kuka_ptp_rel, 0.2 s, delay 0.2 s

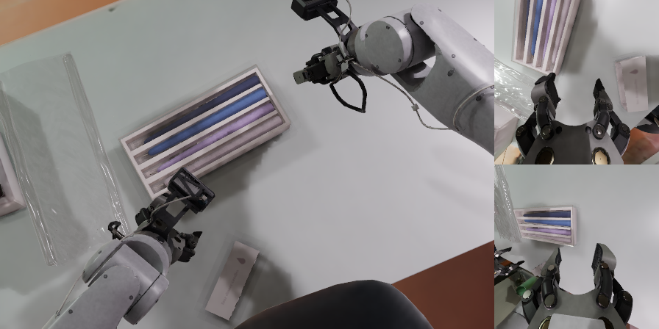R joints -21 -50 23 -70 0 11 61, 546 -192 137, 25 42 -88, 21 -90 -37, 61. L joints 56 -48 -33 -112 55 -1 -59, 376 96 89, 37 -33 -87, -82 -55 -14, 66. Camera 192 33 1288, 20 -6 -98, -29 -96 0

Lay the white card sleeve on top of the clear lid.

R: GRIP(60.0)
L: PTP_REL {A1 1.78, A2 -2.10, A3 1.10, A4 -3.16, A5 1.22, A6 6.61, A7 -4.72}
L: GRIP(64.2)
